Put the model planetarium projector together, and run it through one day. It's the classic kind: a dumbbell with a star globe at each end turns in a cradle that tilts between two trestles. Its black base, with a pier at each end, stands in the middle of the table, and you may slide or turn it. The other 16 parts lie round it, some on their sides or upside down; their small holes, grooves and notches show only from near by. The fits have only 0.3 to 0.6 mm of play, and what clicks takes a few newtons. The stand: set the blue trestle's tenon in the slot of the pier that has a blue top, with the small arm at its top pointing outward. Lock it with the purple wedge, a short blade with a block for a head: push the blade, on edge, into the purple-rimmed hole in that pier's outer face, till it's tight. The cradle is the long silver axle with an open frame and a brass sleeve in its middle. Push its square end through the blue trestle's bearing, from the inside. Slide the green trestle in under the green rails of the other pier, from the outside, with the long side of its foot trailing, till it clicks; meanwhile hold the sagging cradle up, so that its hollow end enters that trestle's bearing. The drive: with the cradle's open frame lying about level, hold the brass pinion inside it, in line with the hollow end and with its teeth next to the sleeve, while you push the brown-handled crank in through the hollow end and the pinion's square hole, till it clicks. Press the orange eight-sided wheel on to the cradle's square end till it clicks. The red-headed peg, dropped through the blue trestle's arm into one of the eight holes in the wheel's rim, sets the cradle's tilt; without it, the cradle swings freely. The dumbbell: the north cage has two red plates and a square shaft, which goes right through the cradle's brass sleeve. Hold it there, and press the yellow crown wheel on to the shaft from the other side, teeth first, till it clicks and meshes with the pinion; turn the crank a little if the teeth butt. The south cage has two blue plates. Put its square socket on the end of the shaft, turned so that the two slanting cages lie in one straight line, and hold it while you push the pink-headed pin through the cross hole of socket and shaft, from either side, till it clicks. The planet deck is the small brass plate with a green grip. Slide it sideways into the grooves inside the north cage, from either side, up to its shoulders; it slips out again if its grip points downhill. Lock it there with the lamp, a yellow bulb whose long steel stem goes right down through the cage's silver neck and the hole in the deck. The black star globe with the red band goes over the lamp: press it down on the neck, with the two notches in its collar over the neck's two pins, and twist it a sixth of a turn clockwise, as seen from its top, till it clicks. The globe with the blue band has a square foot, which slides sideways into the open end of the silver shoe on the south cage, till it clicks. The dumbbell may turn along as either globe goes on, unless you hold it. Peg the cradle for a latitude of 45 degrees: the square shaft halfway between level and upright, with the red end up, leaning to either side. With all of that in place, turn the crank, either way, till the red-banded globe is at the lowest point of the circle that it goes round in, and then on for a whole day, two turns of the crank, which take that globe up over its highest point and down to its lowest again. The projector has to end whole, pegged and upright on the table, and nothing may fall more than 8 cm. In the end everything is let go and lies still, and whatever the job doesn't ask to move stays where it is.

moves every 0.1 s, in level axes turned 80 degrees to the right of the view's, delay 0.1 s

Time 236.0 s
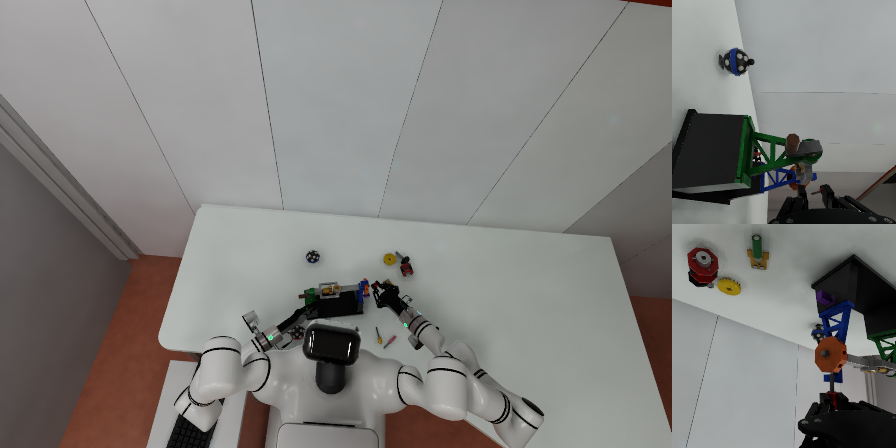C535 R506661564414529458547510412011e622616621 L512677518455499589501400500021e578635431

R490487492490501509490
R491487492492501508490
R492488492492500509490
R493491493491500509490
R493491494492500508490
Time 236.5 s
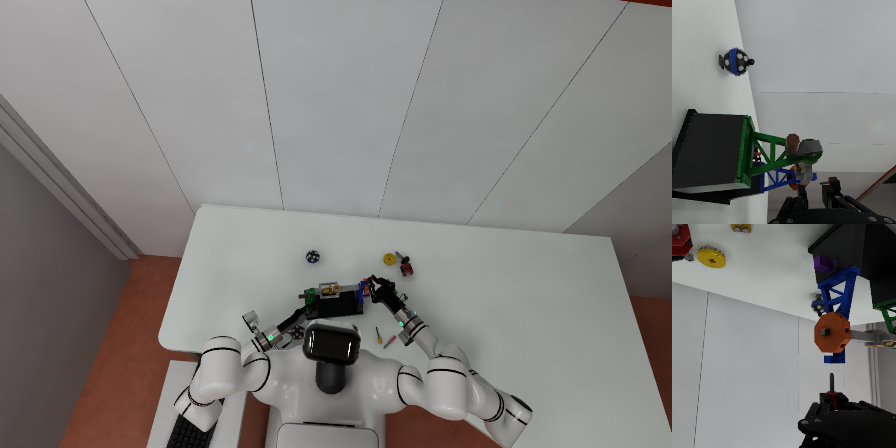C535 R503656561411509456544503410011e619621618 L512677518455499589501400500021e578635431

R495492494495500505490
R497498496497500503490
R499503498
R499506499
R499504498499500502490
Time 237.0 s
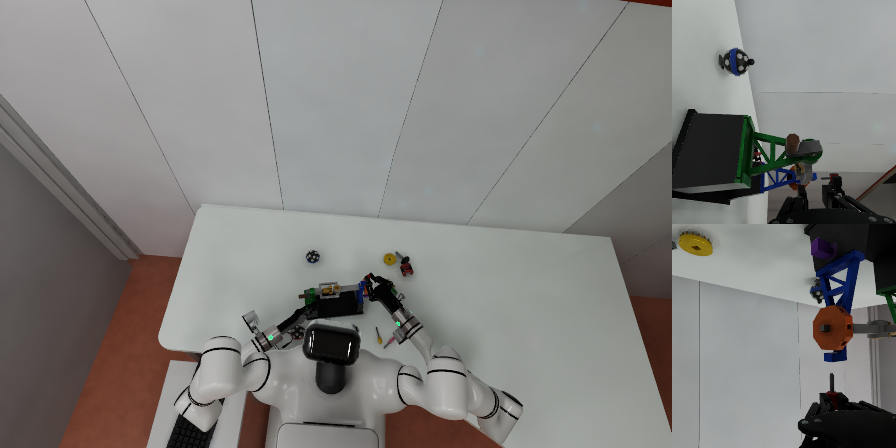C535 R501657560410502456544501410011e616625616 L512677518455499589501400500021e578635431

R499503498
R499500498e495500502
R499498499e496498503 Le504500502
R500499500 Le504500502
R500499500
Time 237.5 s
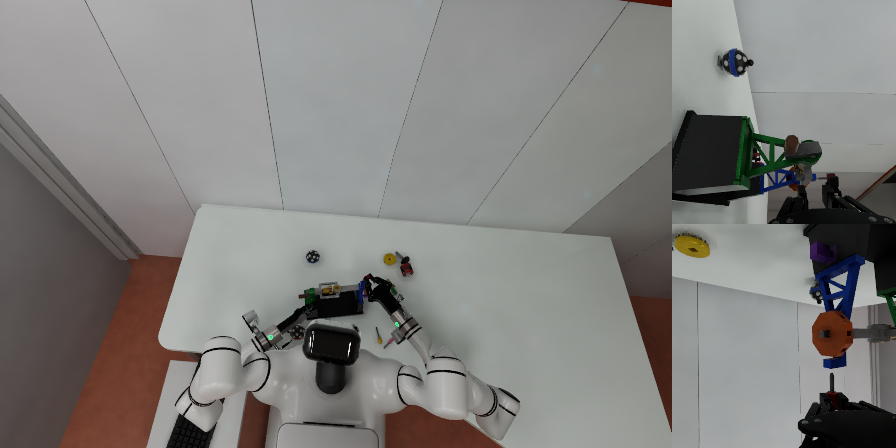C535 R501657560410501456544500410011e614625616 L512677518455499589501400500021e578635431

hold
hold
hold
hold
hold
hold
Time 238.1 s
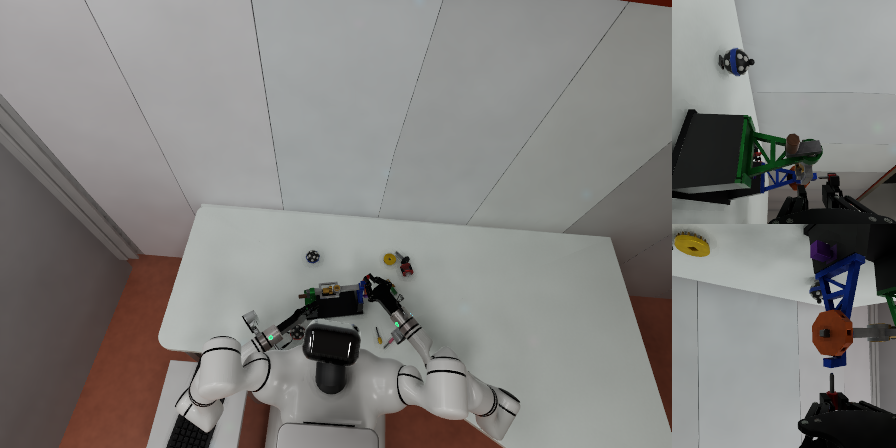C535 R501657560410500456544500410011e614625616 L512677518455499589501400500021e578635432

L496500510500500501500
L493500517500500503500
L493500518500500503500
L494501513499500502500
L495500511
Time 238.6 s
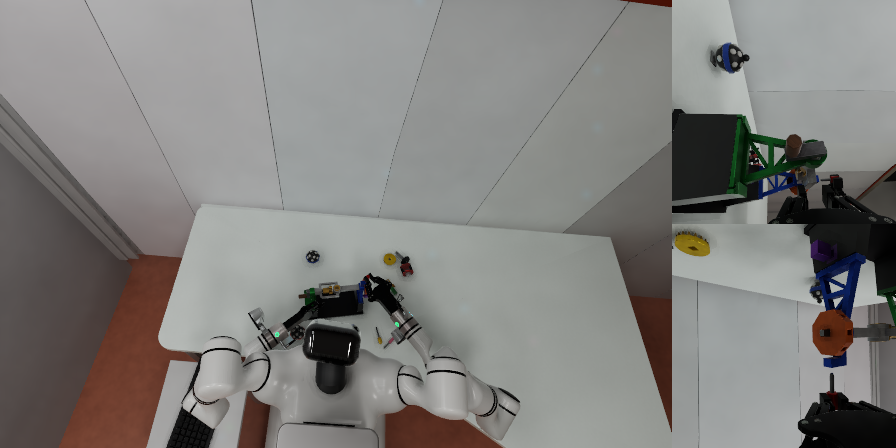C535 R501657560410500456544500410011e614625616 L509677524455498589504400500021e576637435

L495499509
L496499508
L496499507
L496500506
L496500507
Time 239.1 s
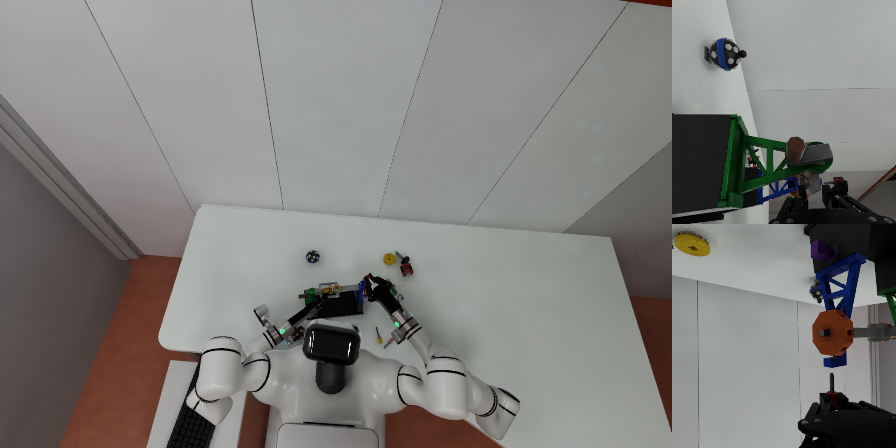C535 R501657560410500456544500410011e614625616 L507677528455498589504400500021e575638437

L496500507
L498500504
L499500501500500500478
L500500501500500500478
L500500501500500500490
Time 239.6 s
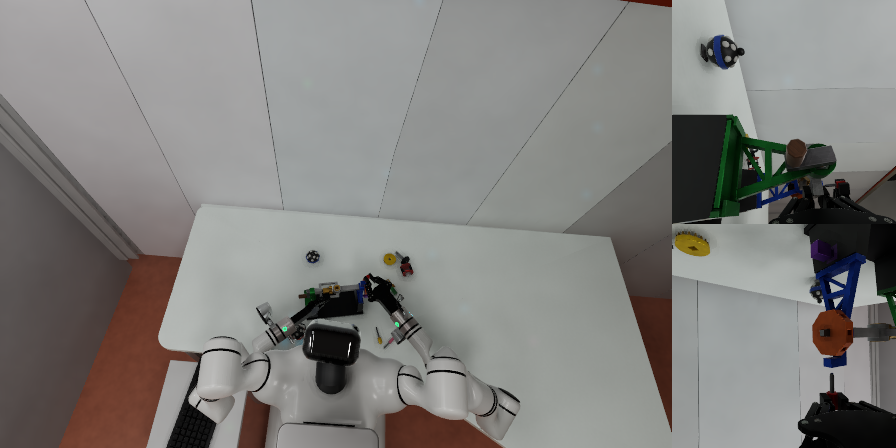C535 R501657560410500456544500410011e614625616 L507677529455498589504400500010e575638437

L499500500500500500491
L499500500500500500491
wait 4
L500499500500500492491
L500498500499500484491
L500498498498499483491
L499498498498500483491
L499498498498500482491
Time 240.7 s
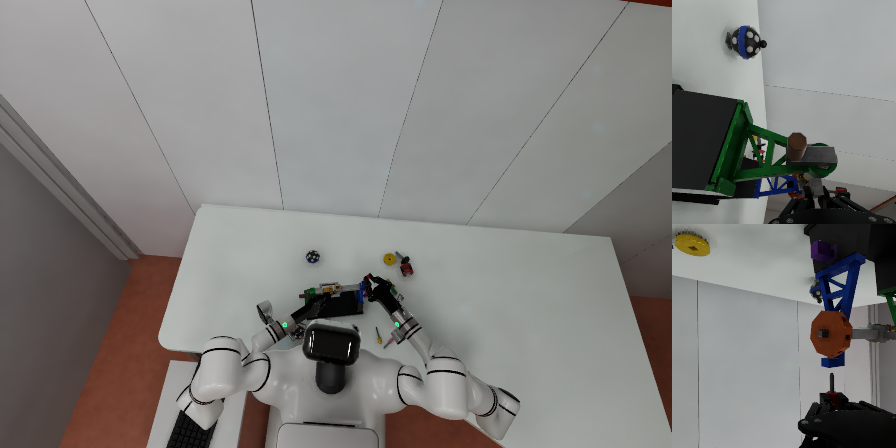C535 R501657560410500456544500410011e614625616 L506676530456510589479402501010e575634430

L499498499498500482491
L499498499498500482491
L499498499498500482491
L498498499498501483491
L498498499498501483491
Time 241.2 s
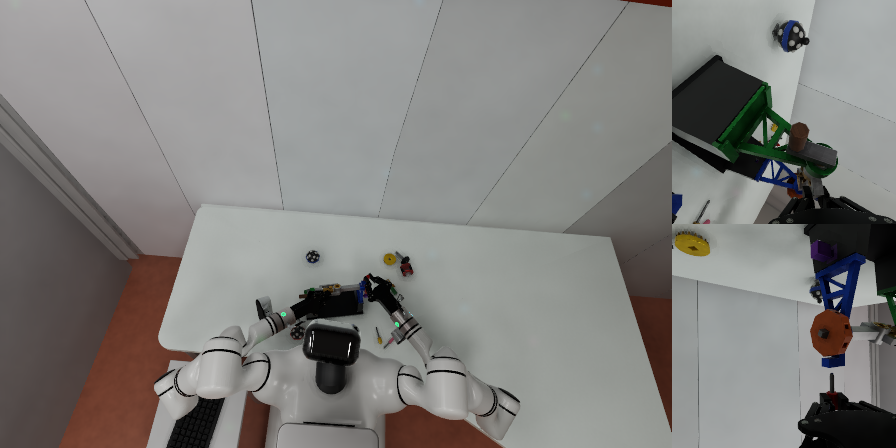C535 R501657560410500456544500410011e614625616 L506674530462526589447415502010e564627418

L498498499498501482491
L498498499498501482491
L499499499498501491491e481488495
Le498498499
hold
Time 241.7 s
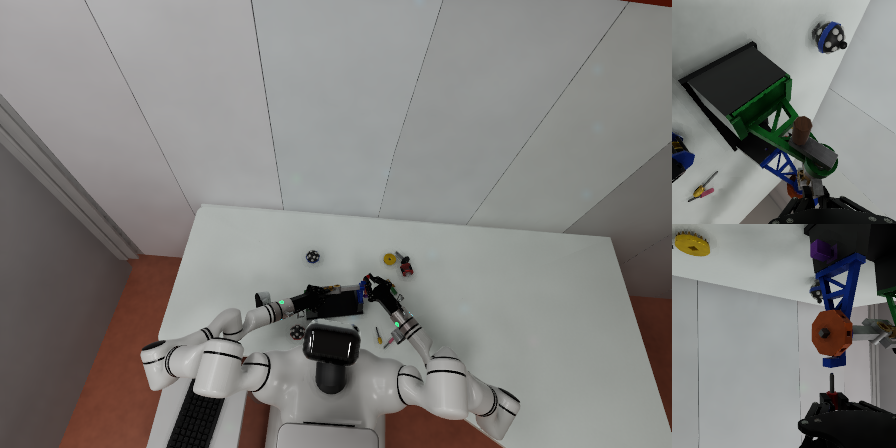C535 R501657560410500456544500410011e614626616 L505673530470536589429429505010e551619413

hold
hold
R499502500
R499504500
R499503499
R500502499
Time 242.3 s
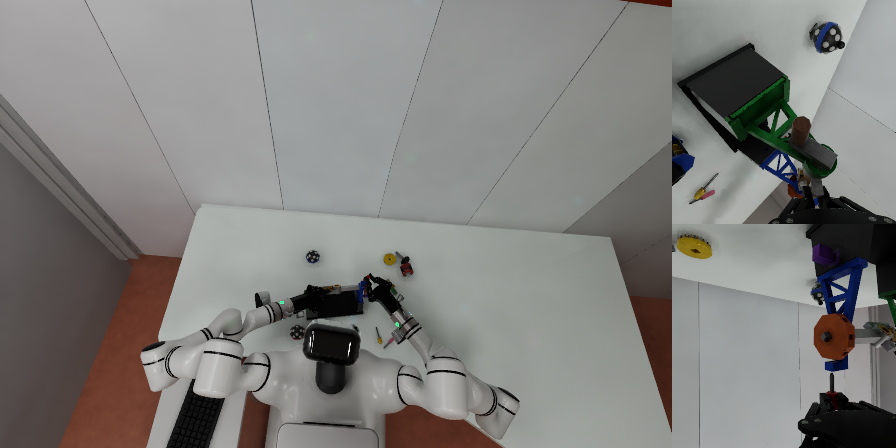C535 R501659560410501456544501410011e614626616 L505673529470536588429429505010e551619413

R500502499
R500502499
R500501499
R500502499
R500505499
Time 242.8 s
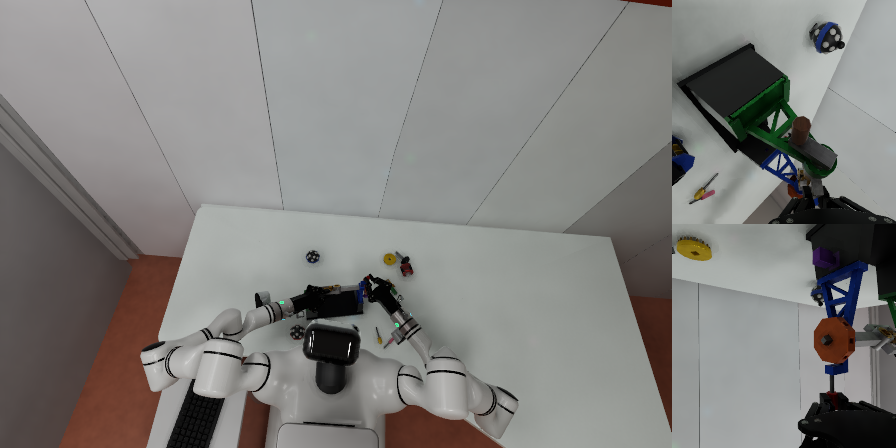C535 R501660560410500456544501410011e613626615 L505673529470536588429429505010e551619413

R500506499
R500505499
R499503499
R499503499
R500502499
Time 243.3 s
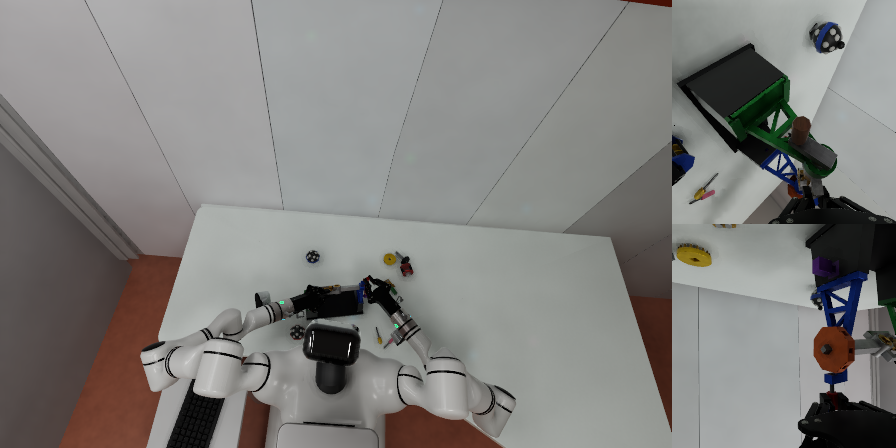C535 R501662560410500456544501410011e612627614 L505673529470536588429429505010e551619413

R500502499
R500502499
R500502499
R500502499
R500502499
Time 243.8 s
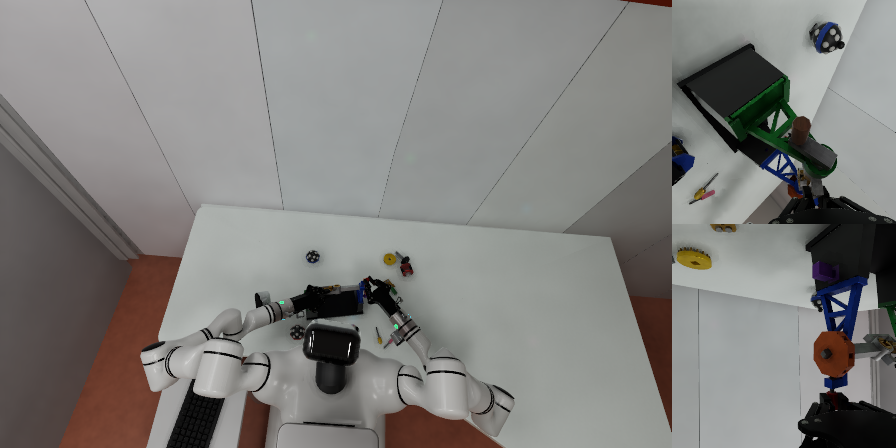C535 R501663560410500456544501410011e612628614 L505673529470536588429429505010e551619413

R500503499
R500503499
R499502499
hold
hold
